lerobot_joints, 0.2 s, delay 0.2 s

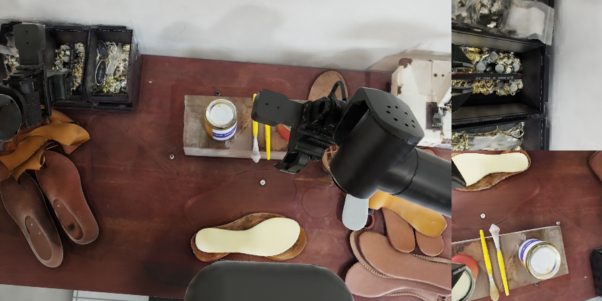R joints -54 -37 64 -125 -19 85 53, 391 -60 232, 2 34 -94, 99 -14 -3, 82. L joints -25 55 -27 -82 75 53 20, 543 430 129, 56 2 -83, 5 -100 1, 20. Camera 153 36 1114, 24 2 -97, 7 -100 0
{"right_j1.pos": -54.4, "right_j2.pos": -37.3, "right_j3.pos": 63.6, "right_j4.pos": -124.7, "right_j5.pos": -18.9, "right_j6.pos": 84.7, "right_j7.pos": 53.1, "right_grip.pos": 76, "left_j1.pos": -24.8, "left_j2.pos": 54.8, "left_j3.pos": -26.9, "left_j4.pos": -82.4, "left_j5.pos": 75.1, "left_j6.pos": 52.7, "left_j7.pos": 20.0, "left_grip.pos": 19}

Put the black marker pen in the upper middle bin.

{"right_j1.pos": -54.4, "right_j2.pos": -37.3, "right_j3.pos": 63.6, "right_j4.pos": -124.7, "right_j5.pos": -18.9, "right_j6.pos": 84.7, "right_j7.pos": 53.1, "right_grip.pos": 76, "left_j1.pos": -18.3, "left_j2.pos": 63.1, "left_j3.pos": -18.2, "left_j4.pos": -94.7, "left_j5.pos": 87.9, "left_j6.pos": 56.5, "left_j7.pos": 28.7, "left_grip.pos": 20}
